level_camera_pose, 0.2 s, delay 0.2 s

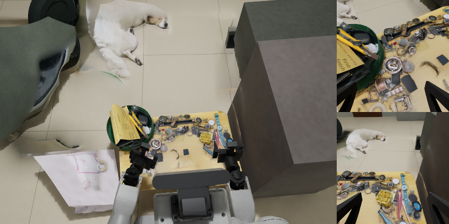R 250 1242 461, -10 33 94, 99 2 10, 89. L -125 1327 449, 26 59 76, 92 8 -37, 89. Camera 1504, -1 89 45, 100 1 0
R562810365490533594599502510089 L469832362526559576592508463089

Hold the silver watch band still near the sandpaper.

L474838366532567567586510450021
